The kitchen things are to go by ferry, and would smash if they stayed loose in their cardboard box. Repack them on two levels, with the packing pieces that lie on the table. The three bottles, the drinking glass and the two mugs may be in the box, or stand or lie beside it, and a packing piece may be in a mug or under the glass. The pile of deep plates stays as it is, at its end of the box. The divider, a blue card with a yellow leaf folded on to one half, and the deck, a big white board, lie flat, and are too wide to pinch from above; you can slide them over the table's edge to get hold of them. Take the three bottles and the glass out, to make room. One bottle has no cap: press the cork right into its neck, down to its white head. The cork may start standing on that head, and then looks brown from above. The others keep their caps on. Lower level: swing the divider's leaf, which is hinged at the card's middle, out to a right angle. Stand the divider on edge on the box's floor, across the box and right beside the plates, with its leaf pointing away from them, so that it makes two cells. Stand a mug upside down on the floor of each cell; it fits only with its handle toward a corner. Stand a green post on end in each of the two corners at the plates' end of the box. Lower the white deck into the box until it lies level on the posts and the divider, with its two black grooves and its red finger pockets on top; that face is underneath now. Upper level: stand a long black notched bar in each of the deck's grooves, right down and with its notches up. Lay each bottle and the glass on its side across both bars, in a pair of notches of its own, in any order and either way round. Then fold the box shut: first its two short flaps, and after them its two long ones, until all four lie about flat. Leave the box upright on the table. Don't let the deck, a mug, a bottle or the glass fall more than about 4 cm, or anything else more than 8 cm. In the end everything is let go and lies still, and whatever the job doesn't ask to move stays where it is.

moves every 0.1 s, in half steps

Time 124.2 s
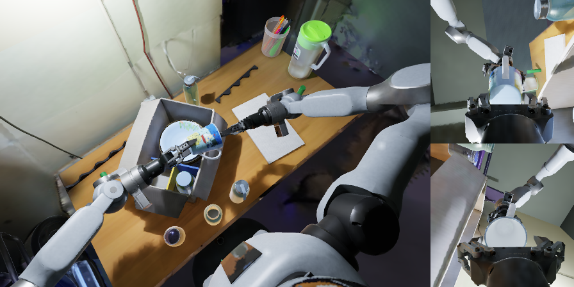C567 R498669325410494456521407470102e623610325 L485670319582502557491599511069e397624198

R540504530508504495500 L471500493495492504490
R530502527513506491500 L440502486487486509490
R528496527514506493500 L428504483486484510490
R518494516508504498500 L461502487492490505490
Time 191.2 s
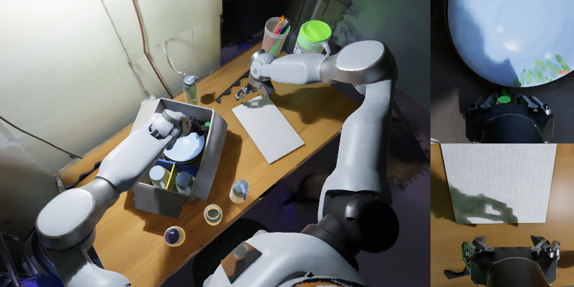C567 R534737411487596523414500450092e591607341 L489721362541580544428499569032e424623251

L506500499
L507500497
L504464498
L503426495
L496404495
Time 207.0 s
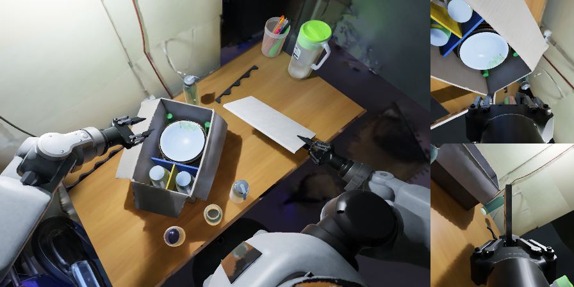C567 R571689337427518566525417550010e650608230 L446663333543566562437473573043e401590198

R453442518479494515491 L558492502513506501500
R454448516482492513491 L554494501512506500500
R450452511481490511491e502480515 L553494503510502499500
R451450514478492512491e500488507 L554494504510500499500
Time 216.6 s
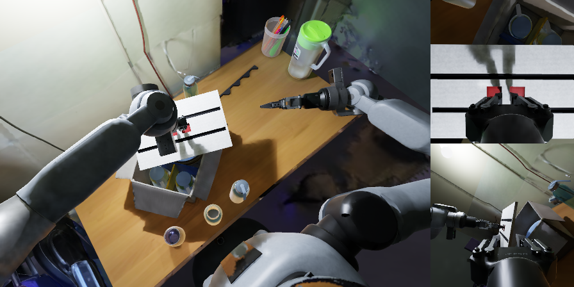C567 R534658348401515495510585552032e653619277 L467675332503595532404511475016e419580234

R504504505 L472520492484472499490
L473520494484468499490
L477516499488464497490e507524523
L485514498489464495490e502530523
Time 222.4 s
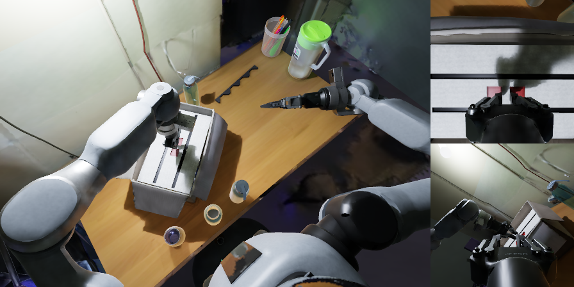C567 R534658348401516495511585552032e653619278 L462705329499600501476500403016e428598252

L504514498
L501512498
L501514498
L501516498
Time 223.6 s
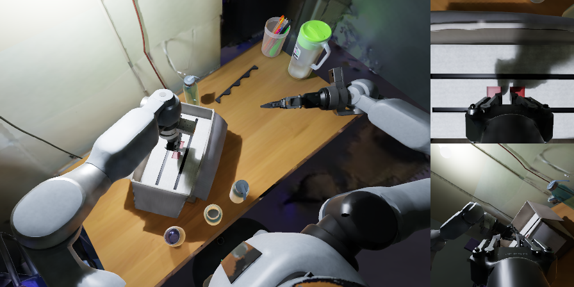C567 R534658348401516495511585552032e653619278 L462712329500600500476500403016e427605253

L501510498
L501510498
L500512500
L501512498
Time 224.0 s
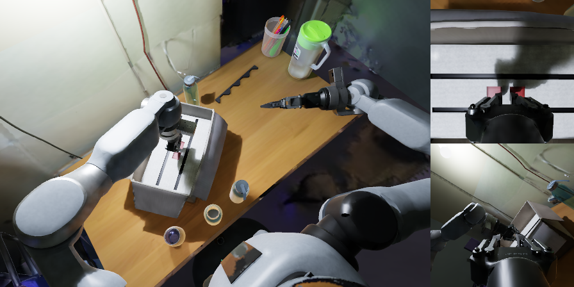C567 R534658348401516495511585552032e653619278 L462713329500600501476500403016e427606253

L501512498
L501508498e496516500
L501506498e497514498
L500500500
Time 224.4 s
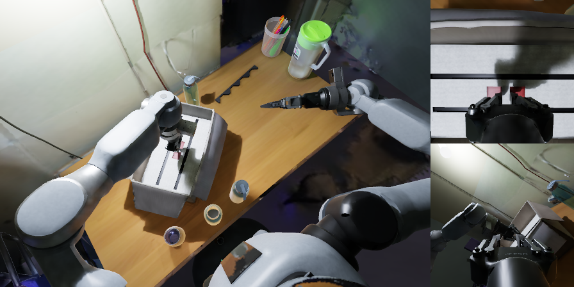C567 R534658348401516495511585552032e653619278 L462714329499600501476501403016e427607253

hold
hold
hold
hold
L503502499500500500517
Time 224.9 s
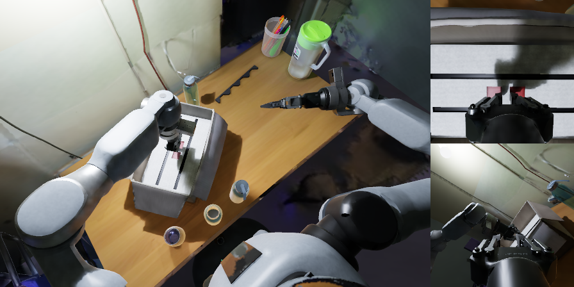C567 R534658348401516495511585552032e653619278 L462714329500600501476500403016e427607253

L501502498500500500517
L501502498500500500514
hold
hold
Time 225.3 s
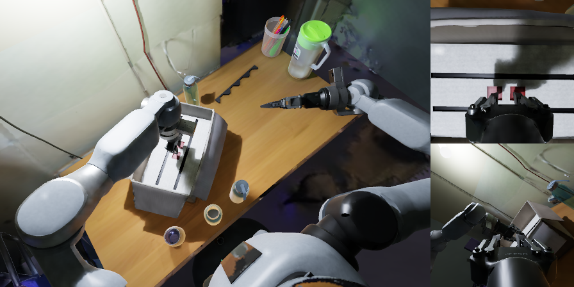C567 R534658348401516495511585552032e653619278 L462714329500600501476500403031e427606253

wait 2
L501462498
L501424498
L500400504
L501404503
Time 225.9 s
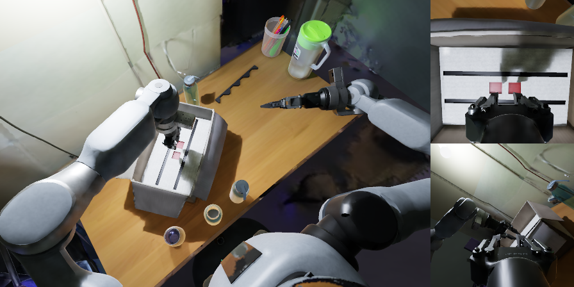C567 R534658348401516495511585552032e653619278 L462699329499600500476500403031e426599251

L500408500
L500406500
L499444502
L499482502
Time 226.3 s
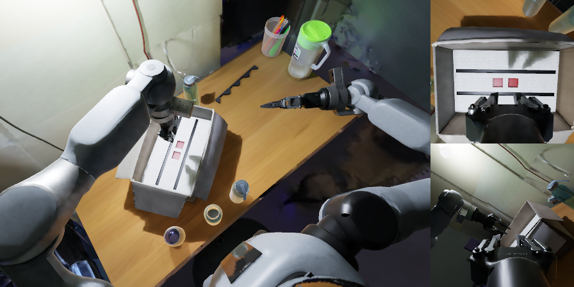C567 R534658348401516495511585552032e653619278 L462685329499600501476501403031e427592249

hold
hold
L468502494504512509500
L438502489509524520500
L456500491506518513500
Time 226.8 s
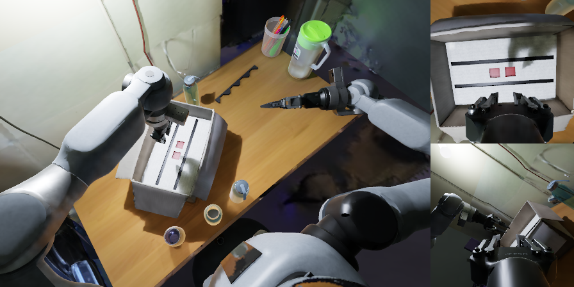C567 R534658348401516495511585552032e653619278 L455686328492600505467502406031e424590246

L462500490505518515500
L440500493508526521500e492462471
L459500490506518513500e495466478
L457500489506516513500
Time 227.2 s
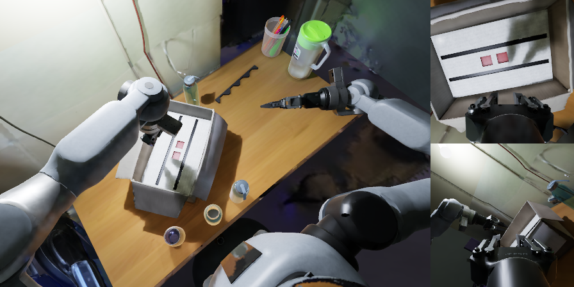C567 R534658348401516495511585552032e653619278 L445686327482598512454502411031e422585241

L440500490509526520500
L430500486508528524500
L436502485508530524500
L437504483509530523500
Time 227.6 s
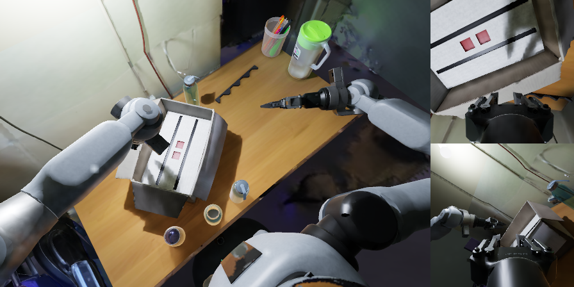C567 R534658348401516495511585552032e653619278 L430686326469592524437499423031e418581233

L434504481509530523500
L435508482506532520500e465506447
L437512483504532519500e463514446
L438522486504532517500
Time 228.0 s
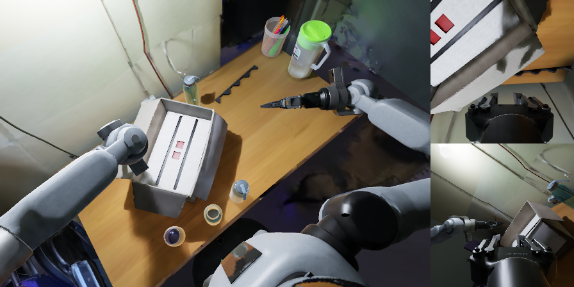C567 R534658348401516495511585552032e653619278 L415687324462584538421492440031e411582222

L441528484500534514500
L439530485498534511500
L439530487496536510500
L443534489495536508500
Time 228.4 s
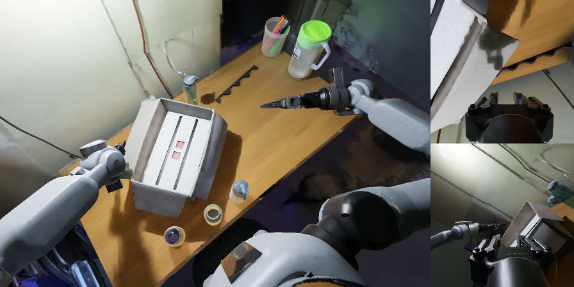C567 R534658348401516495511585552032e653619278 L403693322468582547408484464031e406584213

L446536492493534507500
L448540493490532505500
L450544492489532502500e486524484
L449542494489534502500e489522491
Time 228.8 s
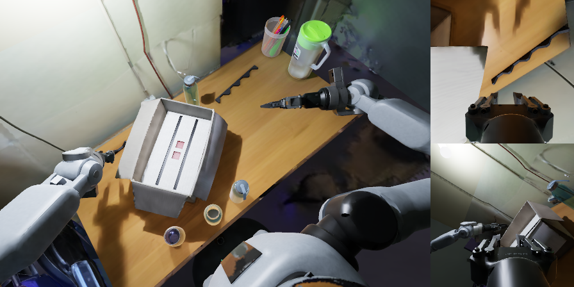C567 R534658348401516495511585552032e653619278 L395702321478584549402480492031e404587209

L448544493488532504500
L448542495488532504500
L450542497486534503500
L446540496488532504500
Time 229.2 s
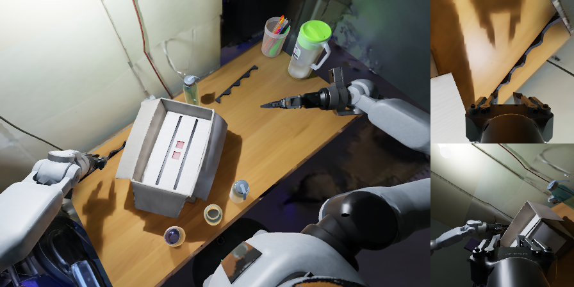C567 R534658348401516495511585552032e653619278 L386711320490589545404479520031e404590213

L444538498490532505500
L446542496488534504500
L444540498488534504500
L445536500490530505500
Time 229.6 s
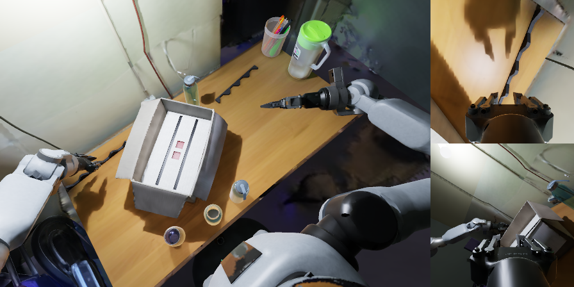C567 R534658348401516495511585552032e653619278 L378720319500592538414480547031e406595221

L451530499492524505500
L460524500493520503500
L473510502496510502500
L476508504498508503500
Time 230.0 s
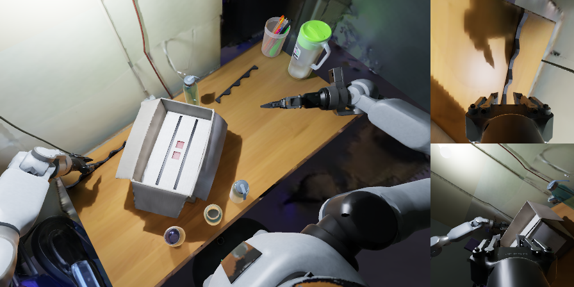C567 R534658348401516495511585552032e653619278 L372725319503594534421481558031e407602227

L483510501496512502500
L482514498496510502500
L480510501498508503500
L483508501497508501500
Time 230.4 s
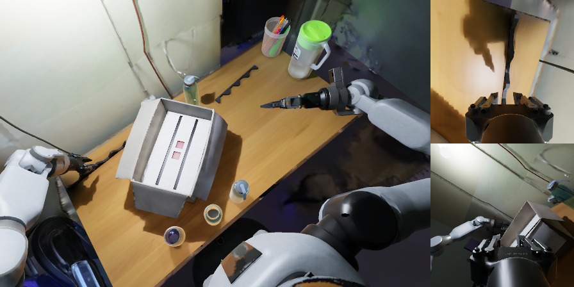C567 R534658348401516495511585552032e653619278 L370728319505595532426482565031e408606230

L486508500497508501500
L483508501498506503500
L487506501499506502500
L493504500
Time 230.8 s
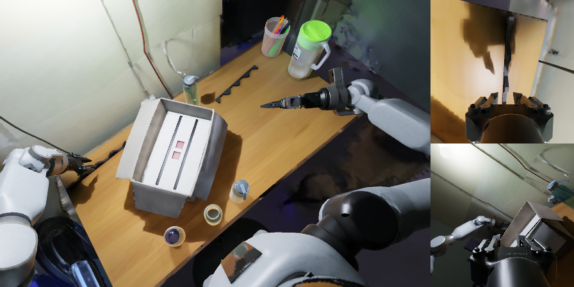C567 R534658348401516495511585552032e653619278 L368729319506595530429483568031e409609232

L493500500
hold
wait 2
L501516506
L502528508
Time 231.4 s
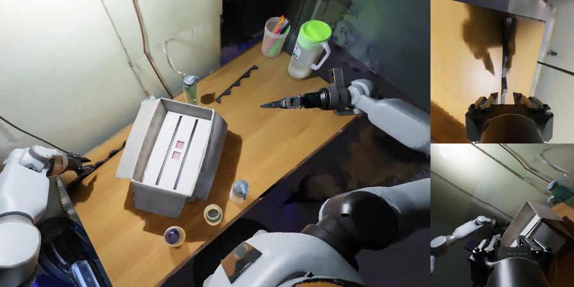C567 R534658348401516495511585552032e653619278 L367731319506595530429483568031e409611233

L505532508
L501522510
L500514512
L501512510
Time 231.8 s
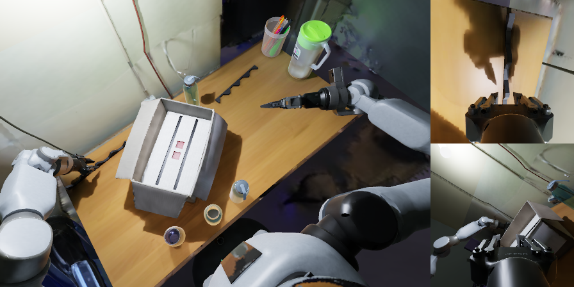C567 R534658348401516495511585552032e653619278 L368737320506595530429483569031e410616235

L502512508
L503512507
L503512507
L502508508
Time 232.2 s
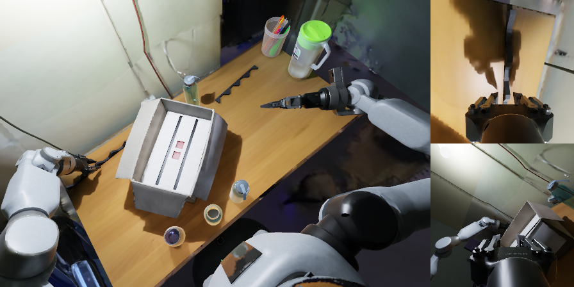C567 R534658348401516495511585552032e653619278 L368739321506595530429483569031e411619236

L501504506
L500498504
L501498503
L502498504
L502498504
L502498504
L502498504
L502498504
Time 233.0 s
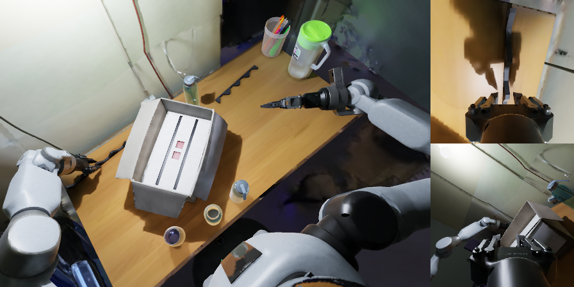C567 R534658348401516495511585552032e653619278 L368740322506595530429483568031e411619236

hold
hold
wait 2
L500502500499500502469
L500504500499500502469
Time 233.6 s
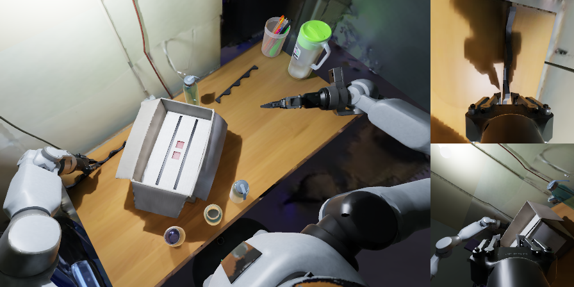C567 R534658348401516495511585552032e653619278 L368740322506595530429483568020e411619237

L500504500500500500480
L497502498500500500491
L498502496500500500491
L499502497500500500491
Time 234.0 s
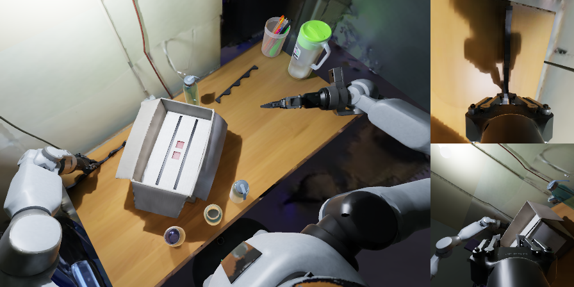C567 R534658348401516495511585552032e653619278 L368740322505595530429482568010e411619237

hold
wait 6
R494514513506492494520 L502472497
R490530527512486489520 L506442499498498499491
R487532535513484487514 L502422504
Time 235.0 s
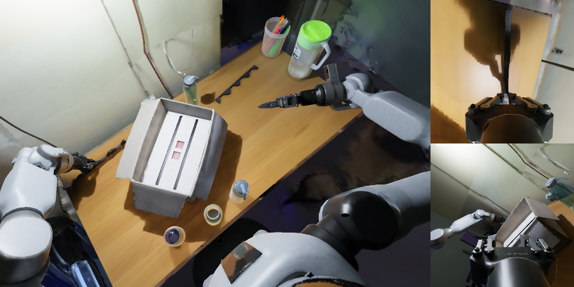C567 R533663350403522489512581557050e650619285 L369733322506595530429483568010e410613235

R489528536515484488500 L521428504501492498491
R489528536515484488500 L538440496502486494491
R488528537515486488500 L550444499503488492491
R487526535514486490500 L552444500503488495491
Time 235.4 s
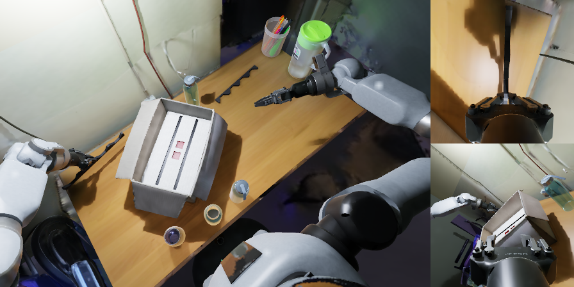C567 R530670357407532480512574566052e645618298 L375720321506595532422484560010e409600229

R489526531514484490500 L553442503503486495491
R489528531515484488500 L556444502503486492491
R493514522509492494500 L535468501500492496491e495478475
R494512520509492494500 L531466501502492497491e494480472
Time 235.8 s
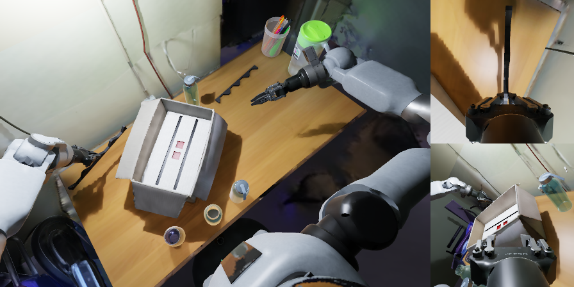C567 R529675361412541475510567573052e640618307 L384711321506594533416487553010e408591223

R494524525512486489500 L540452500503486495491
R486524529515484488500 L550438503504486493491
R488522530515484488500 L556442505504488493491
R491522530514484490500 L554448501502486494491
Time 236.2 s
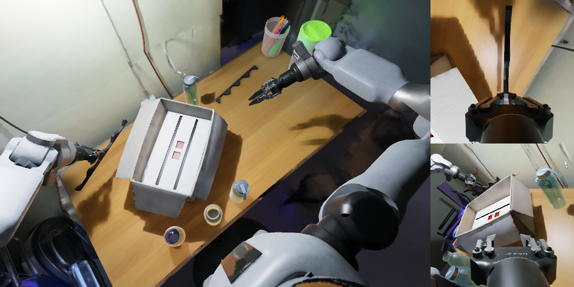C567 R528681366420551469507559580052e633618315 L393700321506593536410489543010e408584217

R488522530514484490500 L556446502502486494491
R488522530515486488500 L556448505500488496491
R489522529515486488500 L559452504500490496491
R490522527515484488500e456480539 L562454507500490496491
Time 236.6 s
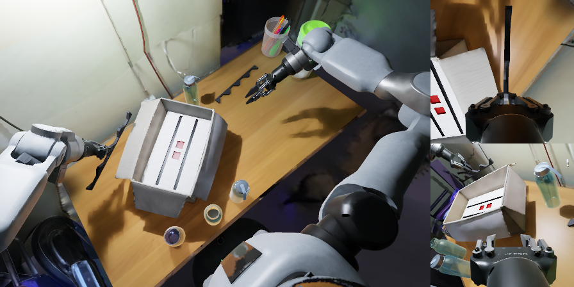C567 R526687371429561466502550587052e625617323 L404691322506593537406493534010e409578213

R490522527515484488500e454476539 L563458509500490496491e529454507
R492522528515484488500 L565464510499492497491e538448519
R492524528513484487500 L561470508497492501491
R493524526513484487500 L564480508496494500491
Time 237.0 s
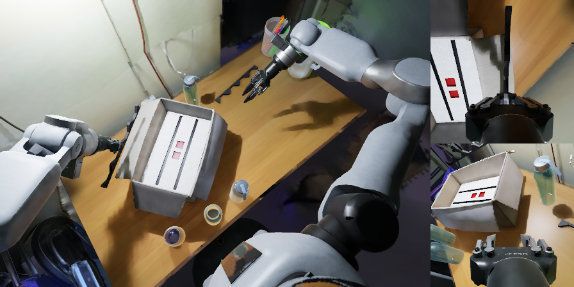C567 R524692377439571465496541591052e616613330 L417684323506593537404496526010e415570216

R491522525515484488500 L571486512494498498491e545462538
R491524525513484487500 L570486516494498498491e556456546
R489524524513484487500 L562492518493498503491
R491524525515484488500 L560502517493498503491
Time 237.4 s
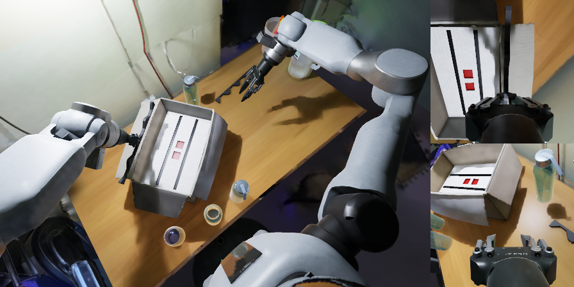C567 R522697382450580466488532594052e607611335 L432682327506595532403498524010e424564224

R494526525513484487500 L569504518493500500491
R493526526513484487500e448480522 L569506518493500500491e546488546
R490526522513484487500e448480519 L567508521494500501491e548490547
R494524527515484488500 L560508522493502503491
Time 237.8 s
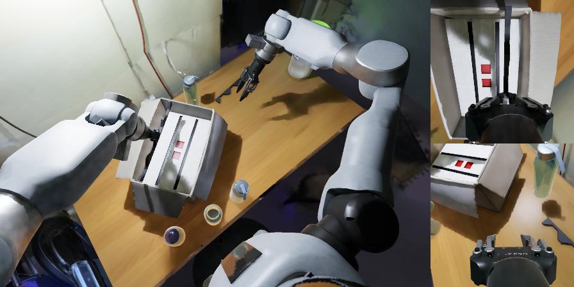C567 R521703387462587469479524595052e597609339 L447685329506596527403499525010e432563233

R492524528515484488500 L539532518497500501491
R493528526514484485500 L522556514
R493528522513484487500 L511566505503500499491
R492526523513484487500 L508568503e470550517
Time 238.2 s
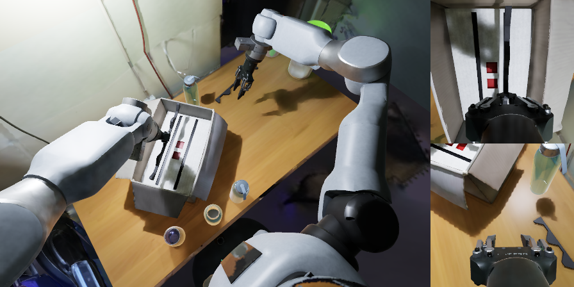C567 R520708392474593475470516594052e588608342 L452695332506596528403499525010e433568239

R494528525513484487500e449490510 L502572501503500499491e461560513
R491530525513484487500e447490509 L503572502505500496491
R494532532518480483500 L502538504
R490536538521476482500 L499510502
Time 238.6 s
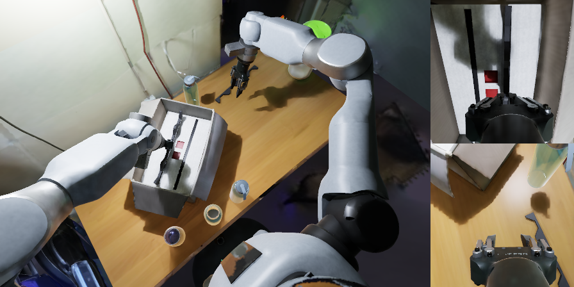C567 R518714399487598484458509590052e577607343 L453707331508595529403500525010e427577241

R486544536519476481500 L497496505
R489546540519476481500 L497496505e487512494
R489546540520476480500 L497496505e484514495
R489546540520476480500
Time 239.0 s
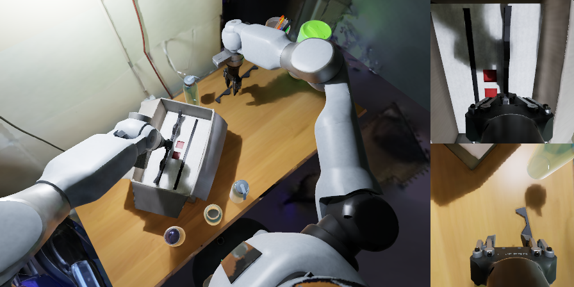C567 R516723408502600498443503582052e563610344 L452707332508595530403500525010e426578240

R486544536516478482500 L500498504
R490540534514482485500 L498498503
R492534531513486487500 L498498503
R498520515507492493500 L498498503
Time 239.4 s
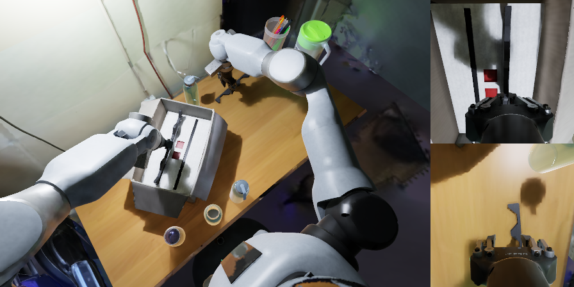C567 R513730414512599509434501575052e553615343 L452707332508595530403500525010e426578240

R498516511506494494500 L498498503
R501516517507492493500 L498498503
R495518511504492493500e468510494 L498498503
R496516510503494495500 Le492508497
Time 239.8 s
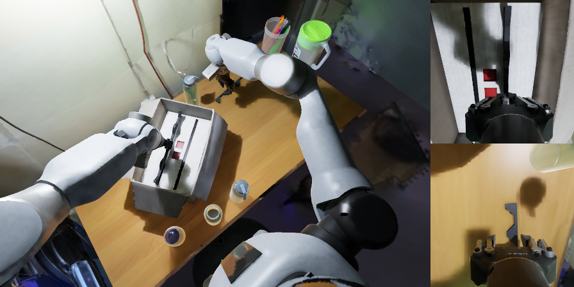C567 R512733417515598513430501572052e548617342 L452706332507595530403500525010e425578240

R503510514506494494500 Le492508497
R501510510505496496500
R500510504502496497500
R498510506502496497500
